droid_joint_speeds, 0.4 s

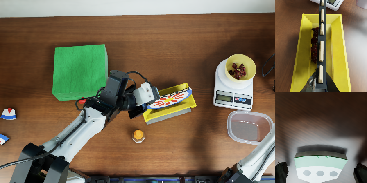R joints -39 146 127 -72 0 -69, 383 -557 16, -1 0 -100, 50 -87 0, 73. L joints -27 85 45 -9 35 36, 285 1 129, 23 -75 -62, -96 -28 -1, 9. Camera 28 40 906, 35 1 -94, -1 -100 -1

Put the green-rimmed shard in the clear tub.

[0.00, 0.00, -0.02, 0.02, 0.00, 0.01, 0.51, 0.00, 0.00, 0.00, 0.00, 0.00, 0.00, 1.00]
